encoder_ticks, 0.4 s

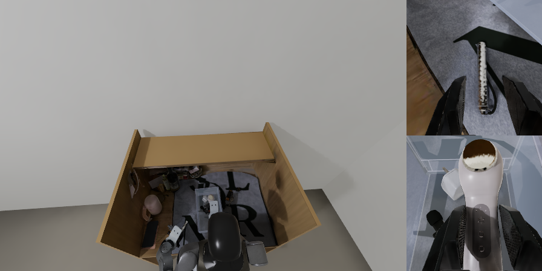R joints -21 1 43 -18 43 43 -67, 277 30 71, 82 10 -57, 11 -99 -2, 30. L joints 47 22 31 -45 -8 23 -49, 132 218 69, 67 -30 -67, -49 -86 -10, 35. Camera -93 65 1111, 69 2 -72, 1 -100 -2
1812,2062,2537,1844,2538,2542,1288,30,2583,2301,2399,1536,1962,2310,1490,35

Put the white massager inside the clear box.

1818,2066,2565,1917,2503,2488,1319,0,2583,2301,2399,1536,1962,2310,1490,36
